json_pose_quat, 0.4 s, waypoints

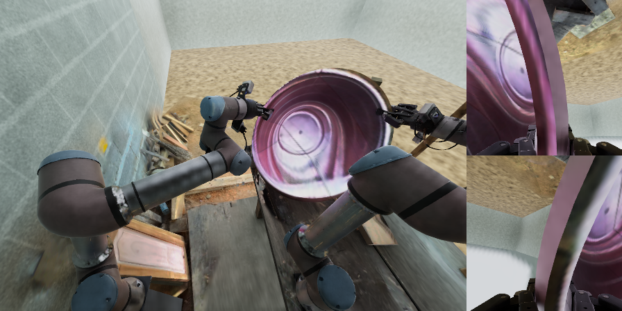R 561 -697 506, 81 57 -13, -58 79 -17, 36. L 586 -220 503, 56 -73 -39, 80 60 4, 34. Camera -57 -57 926, 67 -1 -74, -3 -100 -1
{"right": {"position": [0.561, -0.697, 0.506], "rotation": [0.645, -0.288, 0.693, 0.142], "gripper": 0.036}, "left": {"position": [0.586, -0.220, 0.503], "rotation": [0.500, 0.383, 0.741, -0.234], "gripper": 0.034}}

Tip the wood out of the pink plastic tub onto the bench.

{"right": {"position": [0.590, -0.673, 0.482], "rotation": [0.600, -0.282, 0.732, 0.158], "gripper": 0.000}, "left": {"position": [0.613, -0.195, 0.478], "rotation": [0.451, 0.367, 0.773, -0.254], "gripper": 0.000}}
